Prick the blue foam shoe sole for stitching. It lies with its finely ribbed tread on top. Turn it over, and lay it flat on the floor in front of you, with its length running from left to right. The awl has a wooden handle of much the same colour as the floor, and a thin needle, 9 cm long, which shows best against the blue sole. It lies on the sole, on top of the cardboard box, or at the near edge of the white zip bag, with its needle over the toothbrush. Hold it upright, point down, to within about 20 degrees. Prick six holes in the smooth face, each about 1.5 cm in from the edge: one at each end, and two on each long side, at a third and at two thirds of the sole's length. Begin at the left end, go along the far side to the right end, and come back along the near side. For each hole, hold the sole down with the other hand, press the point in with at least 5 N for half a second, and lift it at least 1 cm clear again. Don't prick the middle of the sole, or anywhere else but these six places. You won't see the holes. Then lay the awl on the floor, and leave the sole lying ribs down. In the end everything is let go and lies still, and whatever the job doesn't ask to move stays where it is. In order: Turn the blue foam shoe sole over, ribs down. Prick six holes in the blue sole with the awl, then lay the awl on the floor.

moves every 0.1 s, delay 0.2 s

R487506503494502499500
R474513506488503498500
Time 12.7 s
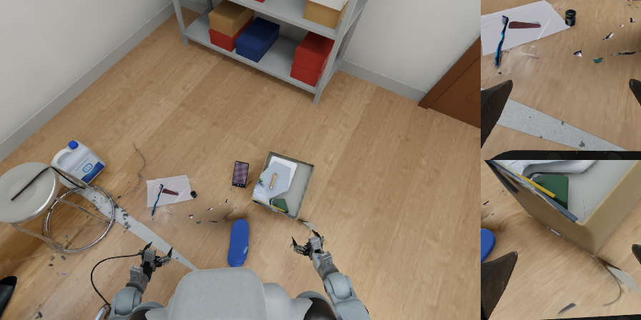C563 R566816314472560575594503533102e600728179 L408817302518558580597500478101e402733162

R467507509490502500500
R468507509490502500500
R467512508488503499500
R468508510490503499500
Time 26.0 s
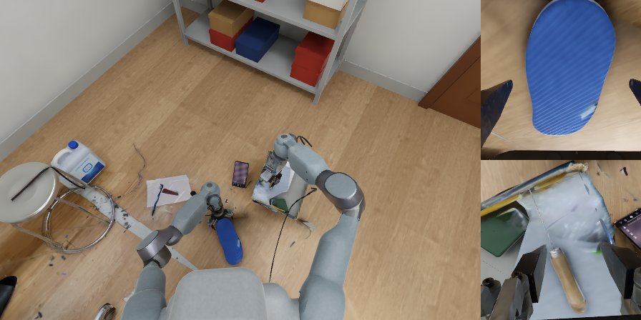C563 R533808373488598485420500560052e580692315 L475858334515595473589499545101e418754282

R514497515504490497500e497505501 Le490486512
R512497515503491498500 Le489484514
R506498510502494498500 L494500503
R504501508502495499500
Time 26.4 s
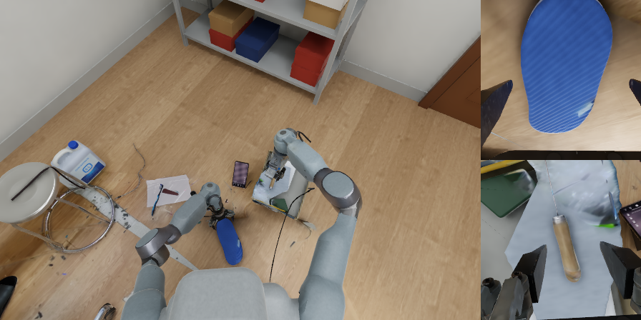C563 R538806379494599489413501550052e578692315 L475858333515595473589499545101e417753283

R505503507502494499500
R506503507502495498500
R504503506502495498500 Le495491507
R503502505502495499500 Le495491507
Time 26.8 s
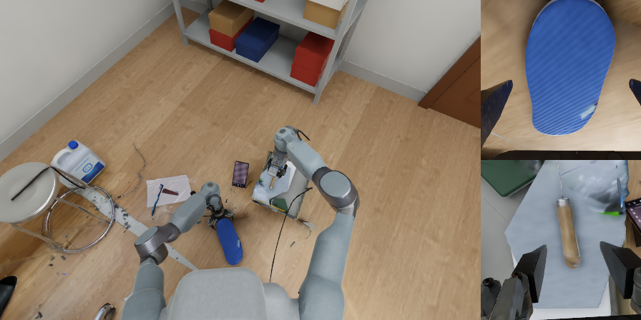C563 R541807382498600491410502544052e576692316 L475858333515595472589499545101e416751285

R504502505501496499500 L497501501
R504502505501496499500
R502502505501497499500
R501501502
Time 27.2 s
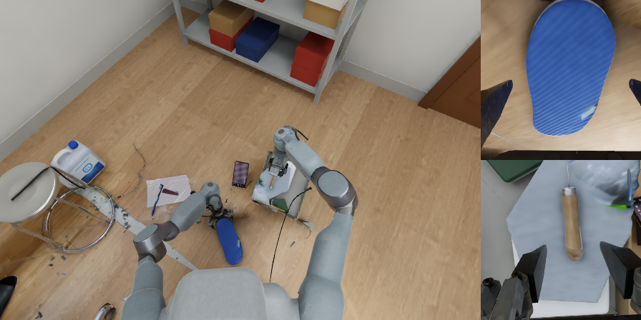C563 R543808384500600493407503538052e575693316 L475858333515595473589499545101e415749286

Re502504499
Re503504499
hold
hold
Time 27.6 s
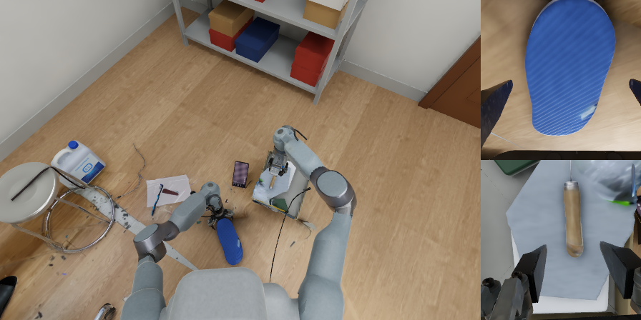C563 R543808384500600493407503537052e575694317 L475859333515595473589499545101e415749286

hold
hold
hold
hold
hold
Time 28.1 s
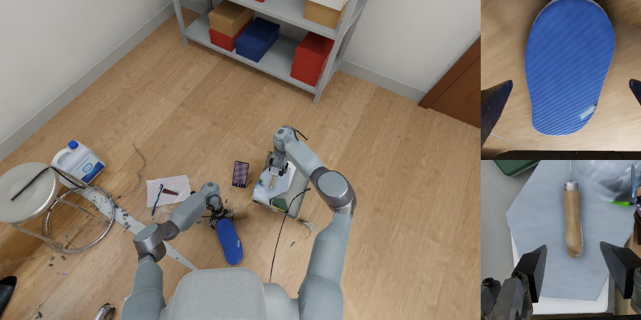C563 R543808384500600493407503537052e575694316 L475859333515595473589499545101e416749287

hold
R498510497 L501515497
R497518495 L501527496
R495520493499500501500 L501530491
R496511496 L500517494
R497511497 L500509496
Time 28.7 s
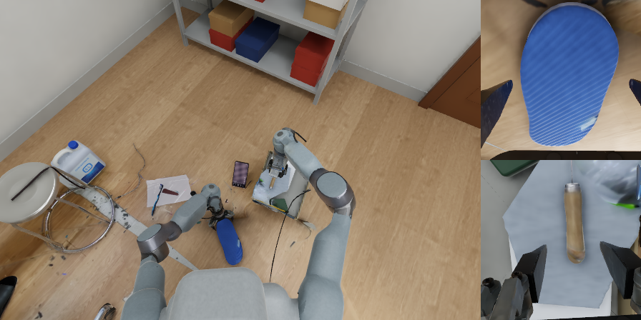C563 R542813383500600493407502537052e575696316 L476866333516595473589498545101e418750287

R495514497 L502507499
R495516495499499500500 L502507498
R496513497 L501506497
R497508498 L501505497
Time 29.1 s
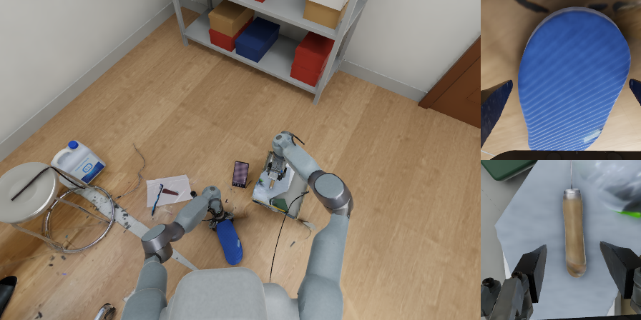C563 R541818381500600492407503536052e574699316 L475869333515595473589499546101e421751287

R498507499 L502505498
R498508500 L502506498
R497509499 L501506498
R498508499 L502506497
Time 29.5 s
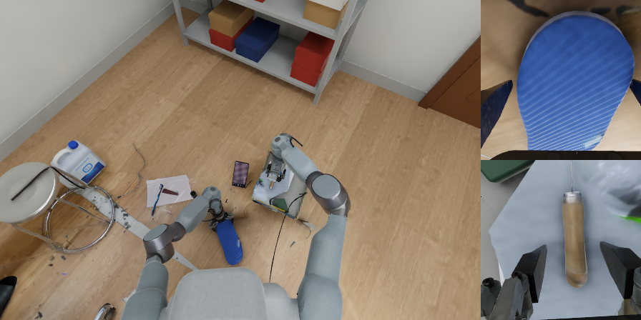C563 R541821381500600492407503536052e572701317 L475871333515595473589499546101e423751287

R498507500 L502506497
R498505500500500501460 L502504497499500499460
R497502499500500501460 L501502497499500499460
R498501499500500500460 L501502498500500500460
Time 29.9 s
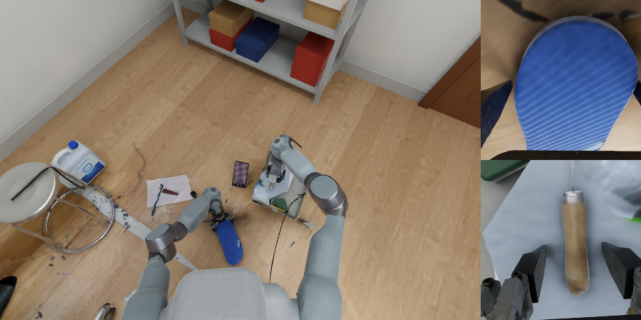C563 R541823381499600492407502536042e571703317 L475873332516595473589498546094e424752287

R499500500500500500478 L501501498500500500460
R499500500500500500480 L501501498500500500460
R498500500500500500480 L501501498
R499500500500500500480 L501501498
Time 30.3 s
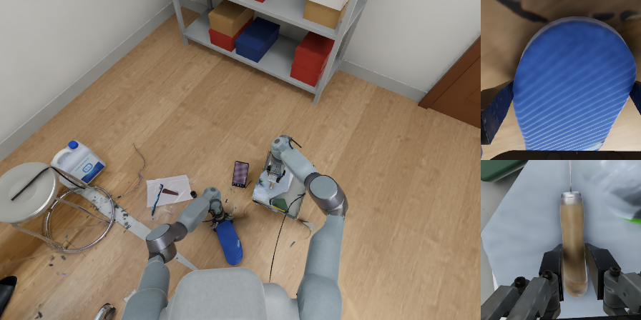C563 R541823381499600492407502536021e571703317 L475873332516595473589498546094e423752287

L501501498
L501501498
L501501498
L501501498
L501501498
L501501498
L501501498
L501501498
L501501498
L501501498
L501501498
L501501498
L501501498
L501488498
L501476498
L501471503506506496490
L503473506513510493490
L502475502515512492490
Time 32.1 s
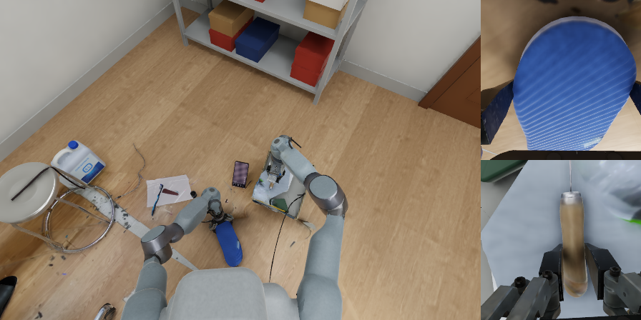C563 R541823381499600492407502536021e571703317 L475867331517595474590496544094e416751284

L505475498514513491490
L504474498514513491490
L501475498514512491490e460480490
L501475496513512491490e462476491
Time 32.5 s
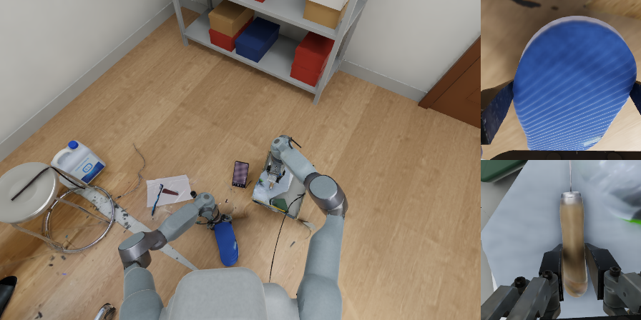C563 R541823381499600492407502536021e571703317 L474857331525597492594478526094e398747278

L498474497514512493490
L499473497514512492490
L500474495514512491490
L499475493514512492490e471475487
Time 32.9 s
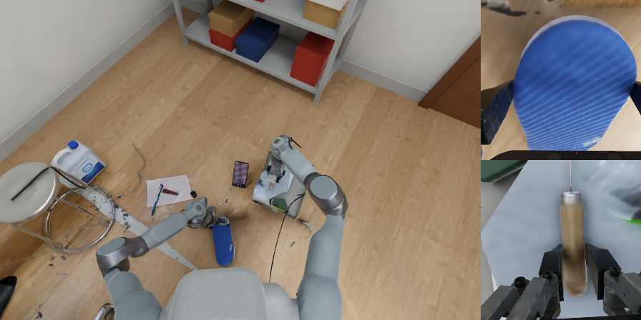C563 R541823381499600492407502536021e571703317 L474847329536593506593464505094e384739271

L499475492514511492490e473473489
L499475493514512493490
L498476493513511493490
R500485500 L501476492513511492490
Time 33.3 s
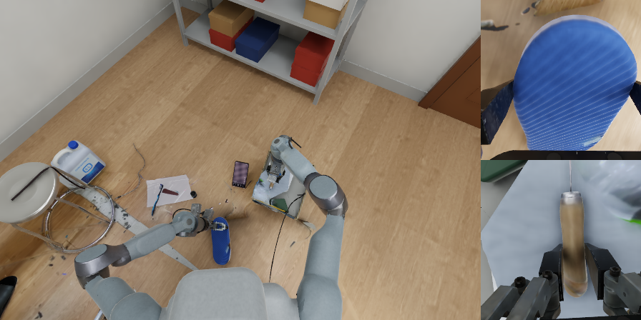C563 R541823381499600492407502536021e572702317 L473838325548586517587455481094e373731264

R500470500 L500478491514511492490
R498467498505494503490 L502480489514511492490
R495472492510489506490 L503481489513511492490
R490481479511486508490 L506482489513511492490
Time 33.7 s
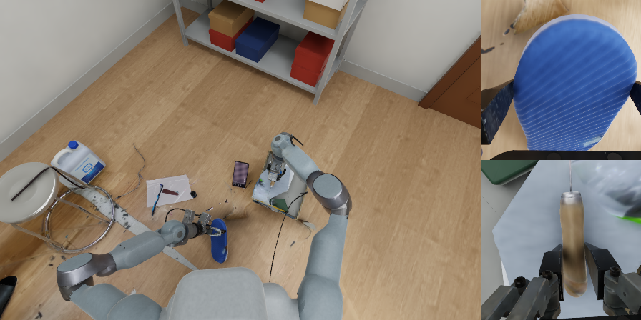C563 R541815382499600495406501534021e578697315 L473829321561575525577452458094e366725257

R485486473512485508490 L507483490514511492490
R483491469511486508490 L510485490513511492490
R483493468511486508490 L511487491513510493490
R484495468511486508490 L512488494514510493490
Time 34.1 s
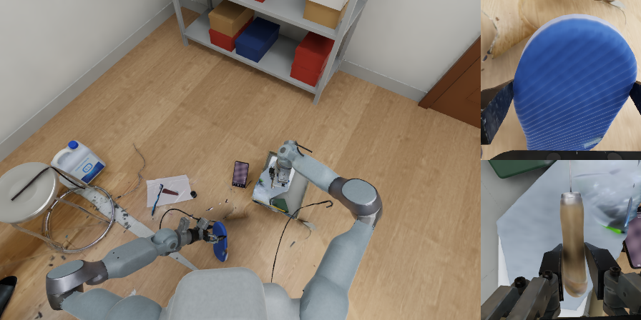C563 R539809375489599512402487515021e595690306 L477821315574562527562453437094e363722252

R484496467511486508490 L512490493513510493490
R485498468511486508490 L514491495513510493490
R485499467511486508490 L517491496514511492490
R486501467511487508490 L518493498514511492490
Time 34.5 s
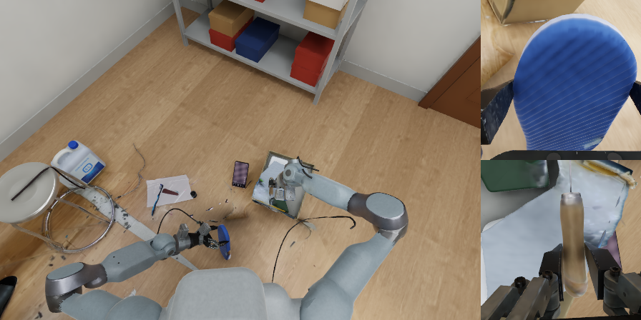C563 R534807366475593527403476492021e608689294 L482817310584548525546462420094e363723251

R486501467510487508490 L517496499513510493490
R487502467510487508490 L518497499514510493490
R487502468511487508490 L518498499514511493490
R488503467511487507490 L518503500514511493490
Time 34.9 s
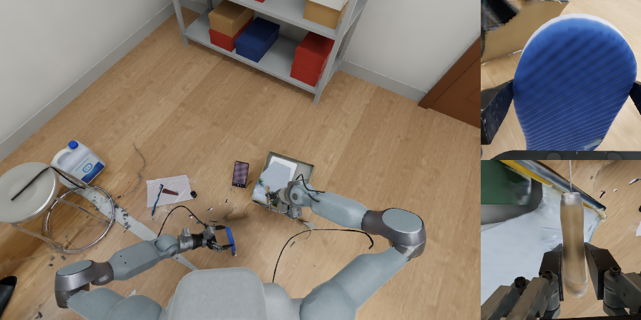C563 R529807356460584536410470469021e617691284 L490814307593532519528476407094e367729254

R488503467511487507490 L518506503514510493490e521527509
R489504469510488507490 L516512503513510493490e524530507
R489504469510488507490 L514514506514509492490
R491504473509489506490e507510484 L492518507508505498490
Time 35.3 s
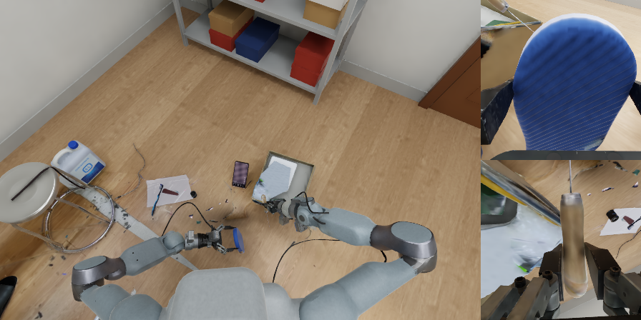C563 R525808345445572541421469448021e622693275 L498815304598518507509492401094e373737258

R493504477507491505490e505509487 L472521506502501504490
R494503481507492505490 L462520506501499506490e492499484
R498503489505495503490 L477511504501499504490e495503484
R499505487504495503490 L476513504500498504490
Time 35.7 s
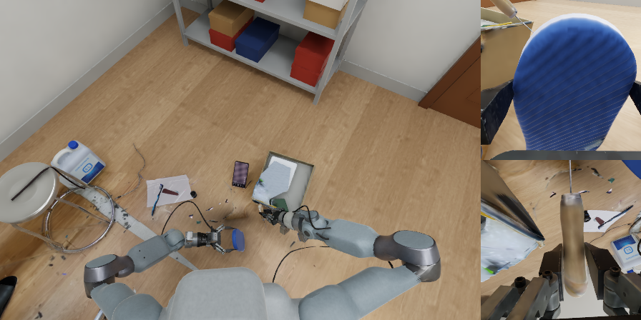C563 R520808337433562541432471433021e624696271 L492822304598518503503500400094e377742258

R496503484507492504490 L469518501499499506490
R496506481507492504490 L462523502499499507490
R496507481507492504490 L463528501499499508490e497502488
R495507481508491504490 L466532500499499508490e500506488
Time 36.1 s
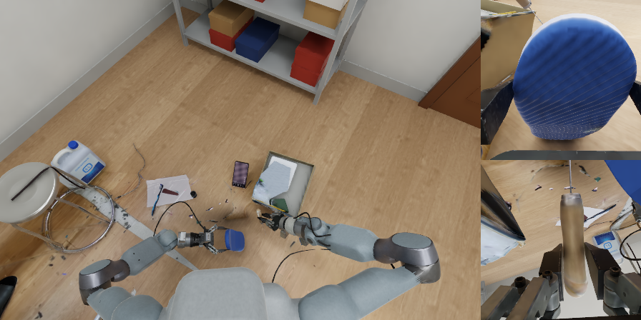C563 R519809331426554540440475424021e624698271 L482825305598521504504500400094e375742254

R495508482507492504490 L469530500499499507490
R496509482507492504490 L473530500499500507490
R495510481508491504490 L477531501499500506490
R496510482507491504490e498518498 L480531500500500505490e510514494
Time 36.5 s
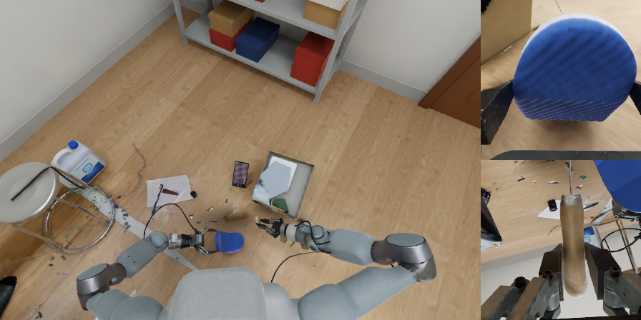C563 R516811325418544537451481415021e623702271 L470836304595530504505499400094e376743251

R496512484507491504490e497521497 L482533500500499506490e513517493
R497513488508492504490 L483533502499498506490
R497514488507493504490 L486530503500499505490
R500510492504495502490 L491519504500500503490
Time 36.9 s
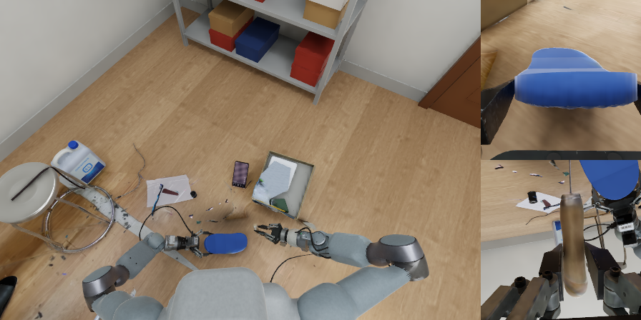C563 R513815318411535530464488407021e621708272 L463849303593537504505499400094e379748250

R501509496504496501490e499515492 L494517503500500503490
R500508497504496502490e500519486 L496516504e512512498
R501509497503497502490 L497516504500500502490e513513496
R501508499503497501490 L496513504500499502490
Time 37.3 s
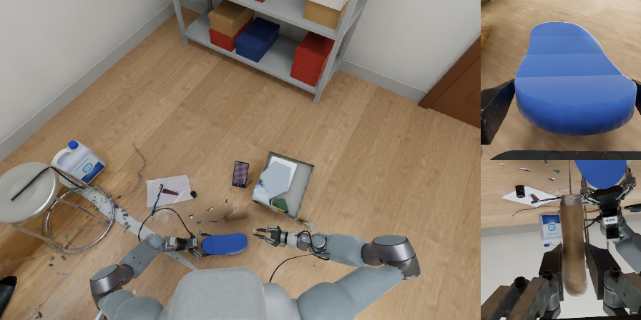C563 R512818315408530526471493405021e620715271 L461857303591541503504499400094e383751251

R500506499503497501490 L496510504
R500505499502498501490e501516483 L497508504501499502490
R500504499502498501490 L498508504
R501504499 L498507504
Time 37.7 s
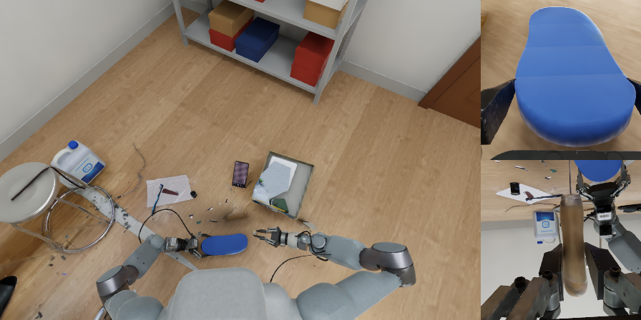C563 R512820315407527524475496403021e619721267 L460861303590543504505499400094e387755251

R500504499502498501490 L498507503500500501490
R500504498502498501490e499515484 L498506504e507507497
R501503500 L498503504500500501514e505505496
R501502500 L499501505500499501508
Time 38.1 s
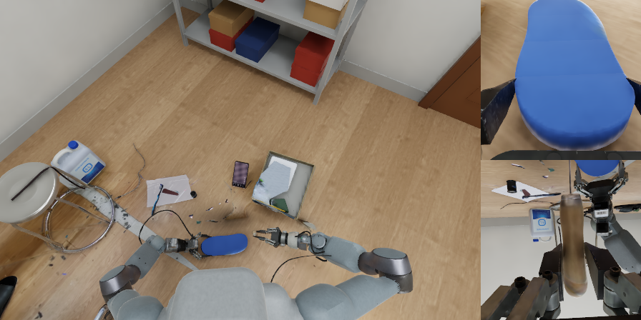C563 R512821314406525522477499403021e619725263 L459864302590544503504499400094e389756251

L499500504500499501506
L500498505
L499499504
L498499505
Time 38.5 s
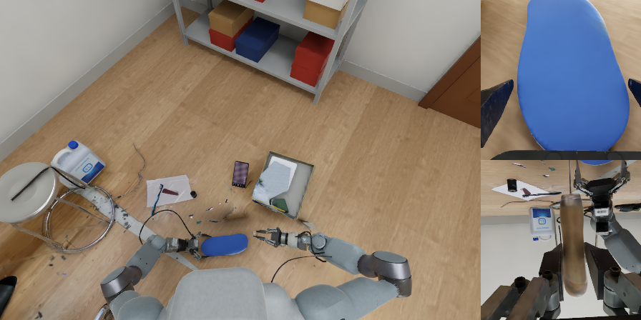C563 R512822315406525522477499403021e619726261 L460865302590544503505498400100e390757250

L499499505
L499499504
hold
hold
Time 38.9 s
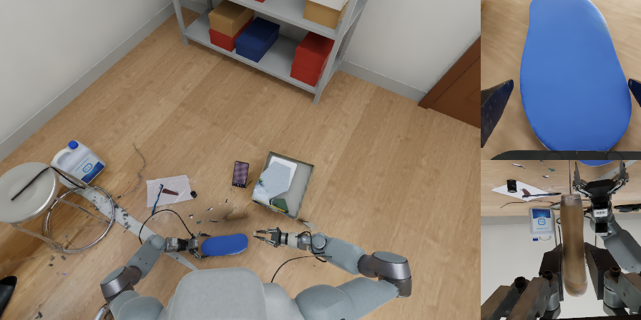C563 R512822315406525522477499403021e619727261 L459865303589544504505499400100e390757250

hold
R486499498
R471499496500500502490
R462497495500500503490 L500493500
R464499496e490520493 L500486500
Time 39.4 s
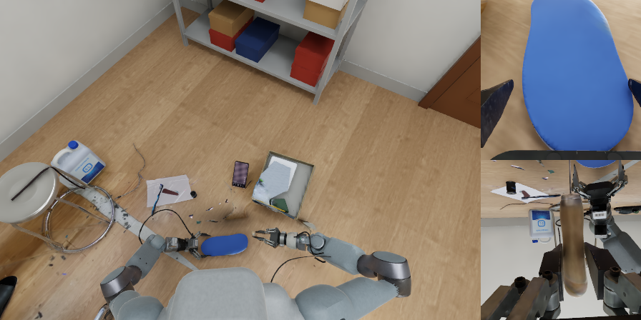C563 R507822314406525522477499403021e618729261 L459865303589545504505499400100e389756249

R465499497500500502490e490522490 L500487496501494500460
R464497497500501503490 L501493492500487499460e483495462
R465499496501500502490 L502497484499485499460e486497456
R465499496501500502490 L502496489500483499460
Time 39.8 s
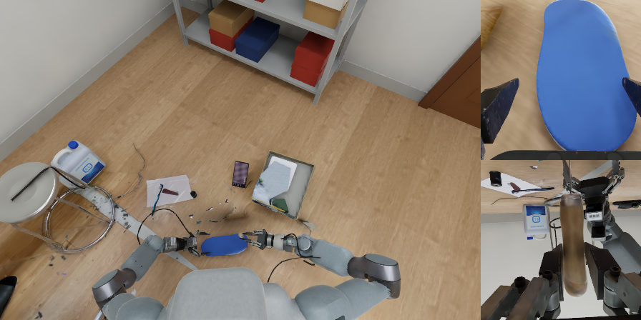C563 R492822312405523522477498403021e613736260 L458861304588545513515499401073e384754243

R465500497e485521496 L502495490500484499460
R465500496500500502490e484522494 L503497489500485499460
R465499497 L503498491500484499466
R466501498500501502490 L502499492499484499479
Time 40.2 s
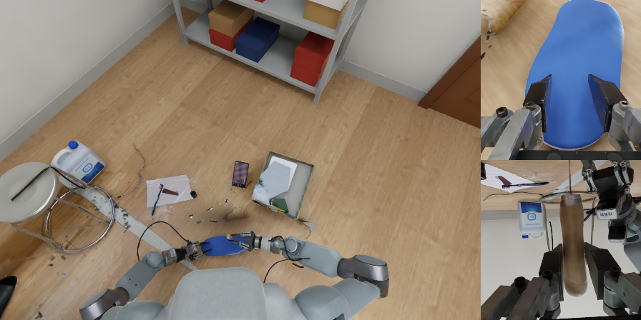C563 R477822310404520521478498402021e607744260 L458860302582545535539500408021e380752228

R467503497 L502500492499484499493e504501469
R467505496500500501490 L502501494500484499500e508503469
R467505496500500502490 L504502495500483499500
R467506497 L504503495500484499500
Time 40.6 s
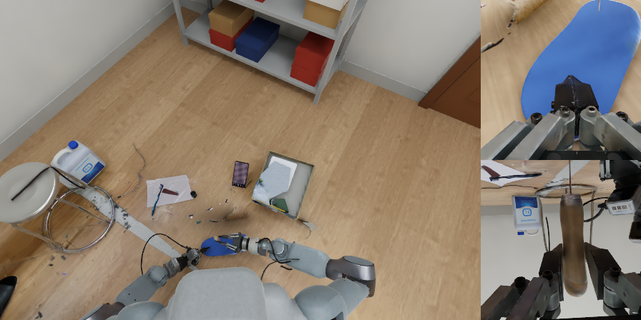C563 R463822308404518521478498402021e600751261 L457861302571545555561500421000e380751218

R481506498 L505501495500491499500
R484506499 L504504496
R484508500501501500490 L501505500
R480505498 L501507500
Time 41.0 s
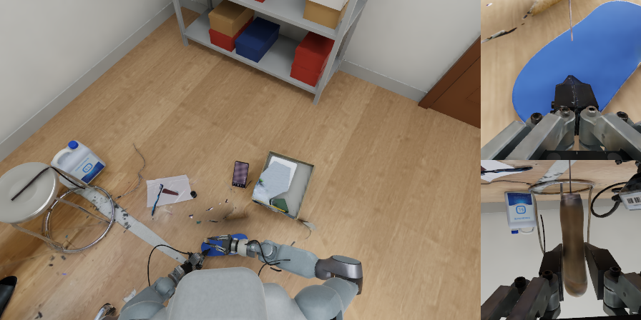C563 R453824307404517522478498403021e593756262 L458862301562544564572499431000e383753211

R490505499 L502505499
R493507500 L502504498
R493509500500501500490 L502504497
R493509499e490503508 L501504497e506504495
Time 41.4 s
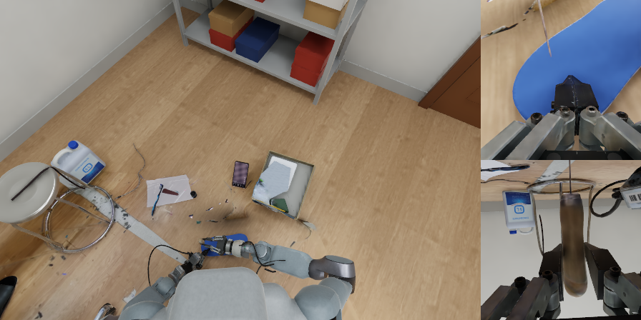C563 R447825306404515522478499403021e588759263 L458864301562544565572500431000e385754212

R495508500e493501509 L501503497e506503495
R496506501 L500504496
R495504502500500501490 L500504496
R496505502 L500505496
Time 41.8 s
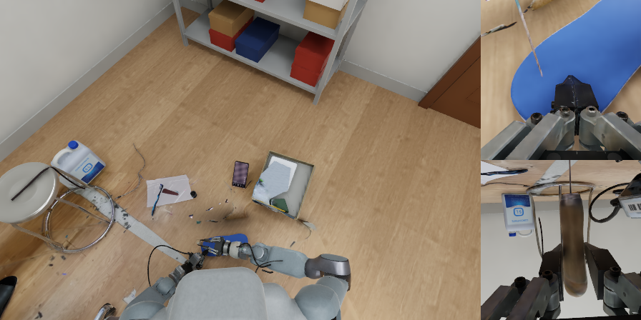C563 R443828305404515522477498403021e585760264 L458865301562544565572500431000e386755211

R496506502 L500505495
R498503501 L500504495
L500504496
L500504496
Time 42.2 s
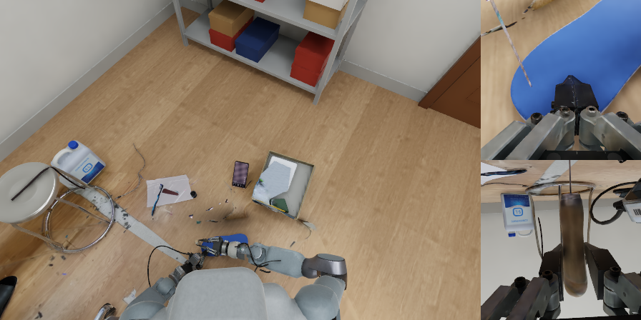C563 R442829306403514522478498403021e583762264 L458865301563543565572500431000e386756211

R501501501 L500504495
R501501501 L500504495
R501501501 L500504496
L500504496
L500504496
L500504496
L500504496
L500504496
L500504496
L500504496
R500505500 L500504496
R500509500 L500504496
R500511499 L500504496
R500510498 L500504496
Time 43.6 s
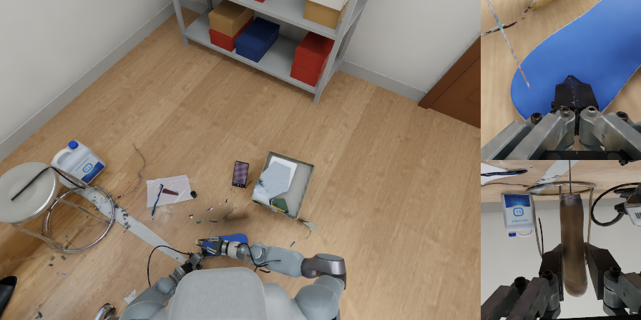C563 R442831306404514522477498403021e582762264 L458865301563543565572500431000e386756211

R500507497 L500504496
R501506497 L500504496
R502507496e498499504 L500504496
R502508496e498499504 L500504496
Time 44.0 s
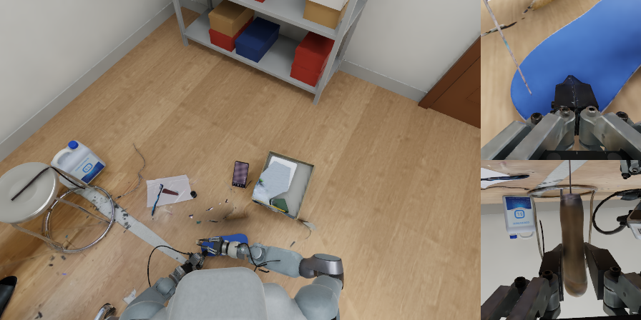C563 R442834307404514523477499403021e580763265 L458865301563543565572500431000e386756211

R501507498 L500504496
R501505499 L500504496
R502504499 L500504496
R502504499 L500504496
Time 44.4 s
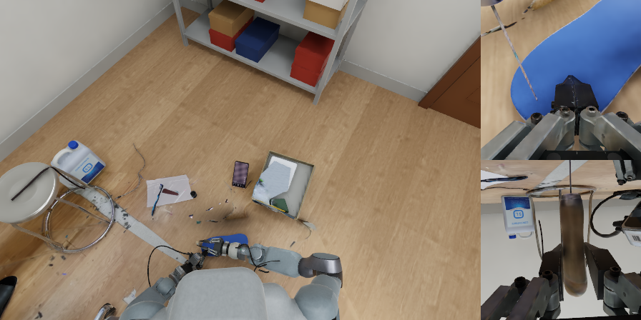C563 R442835306403513522477498403021e579763265 L458865301563543565572500431000e387756211

R502504499 L500504496
R502504499 L500504496
R502504499 L500504496
R502504499 L500504496
R502504499 L500504496
R502504499 L500504496
R501503499 L500504496
R501503499 L500504496
R502503499 L500504496
R502503499 L500504496
R501503499 L500504496
R501503499 L500504496
R500498500 L500504496
R499493500 L500504496
R499482500 L500504496
R498472501 L500504496
R507473510 L500504496
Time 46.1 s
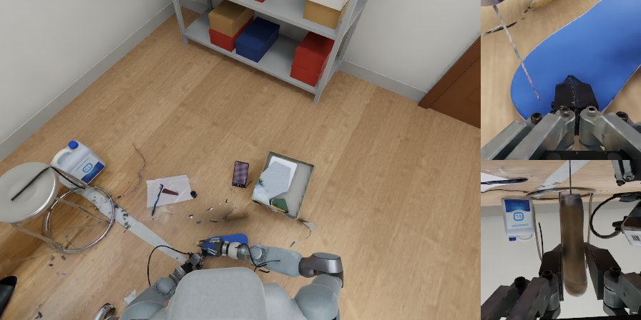C563 R443834305404517522477498403021e581761266 L458865301563543565572500431000e387756211

R518482519 L499504496
R522490521 L499504496
R522495522 L500504496
R523497522 L500504496
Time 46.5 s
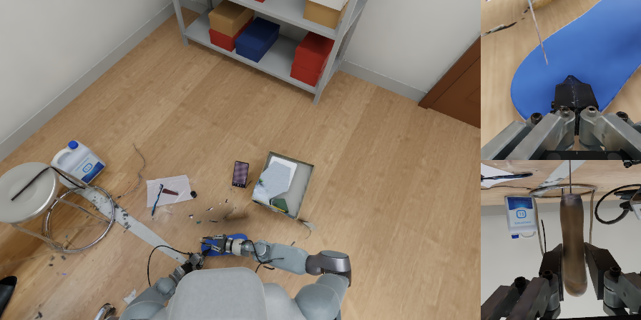C563 R450830311404516522477498403021e587758267 L458865301563543565572500431000e387756211

R522500522 L499504496
R511503513 L499504496
R500506505 L500504496
R495505501e491510491 L500504496
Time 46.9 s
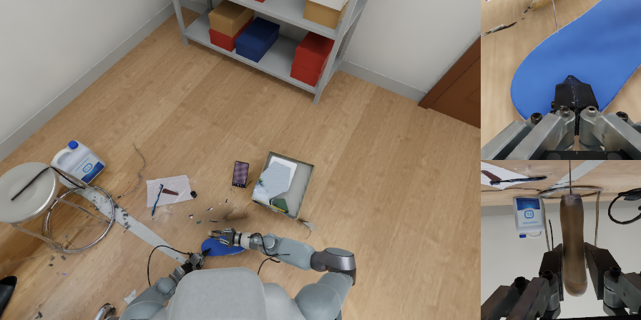C563 R458832317404516522477498403021e589756268 L458865301563543565572500431000e387756211

R495503500e493510489 L499504496
R500505500 L499504496
R503507498 L499504496
R502505498 L499504496
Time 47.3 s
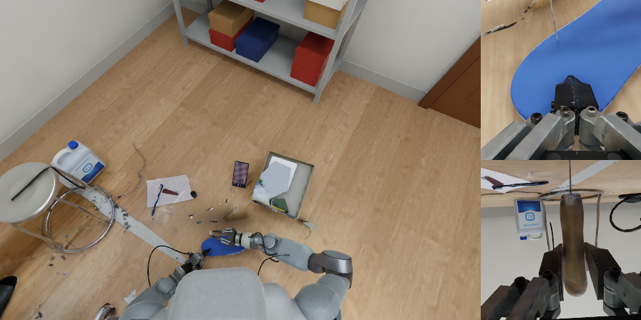C563 R458835317404515522477498403021e587759266 L458865301563543565572500430000e387756211

R501504498 L499504496
R501504498 L499504496
R501504498 L499504496
R501504498 L499504496
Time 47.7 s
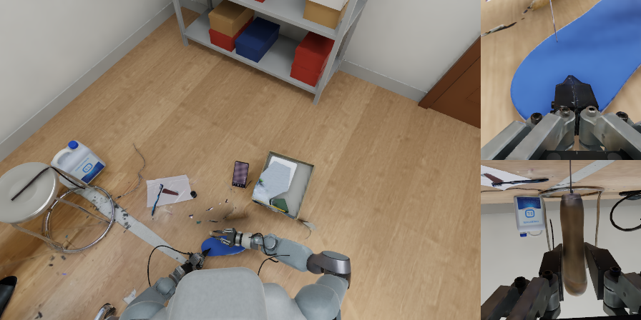C563 R458835317403513522477498403021e586759266 L458865301563543565572500430000e387756211

R501504498 L499504496
R501504498 L499504496
R501504498 L499504496
R500499499 L499504496
R498493500 L499504496
R499483499 L499504496
R498472499e515494493 L499504496
R510474502e517493490 L499504496
R523482504501500503490 L499504496
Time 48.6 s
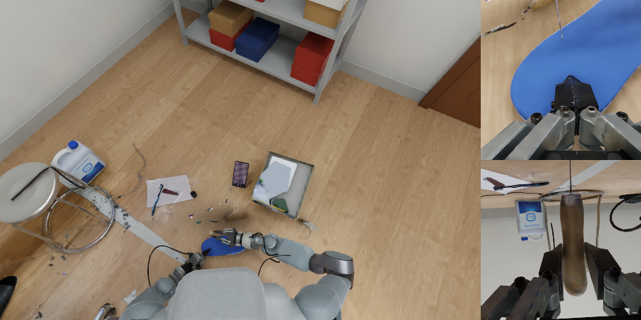C563 R459832317404517522477498403021e590757265 L458865301563543565572500430000e387756211

R531492505 L499504496
R529494505 L499504496
R525495503 L499504496
R523499504e507499489 L499504496
